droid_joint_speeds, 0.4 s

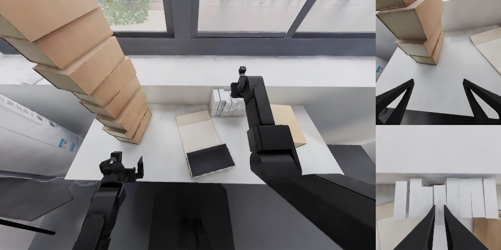R joints -29 6 3 -73 -7 -1 71, 684 -231 178, 51 0 -86, 1 -100 0, 17. L joints -38 -8 6 119 1 1 -25, 342 274 148, 82 10 -56, 2 -99 -16, 99. Torso joints 12. Base. Camera 216 23 650, 50 0 -86, 0 -100 0

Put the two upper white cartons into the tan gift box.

[0.15, 0.00, 0.00, -0.35, 0.00, -0.04, 0.20, 0.11, 0.00, 0.00, 0.00, 0.00, 0.00, 0.00, 0.00, 0.01, 0.000, 0.000, 0.000, 0.000]
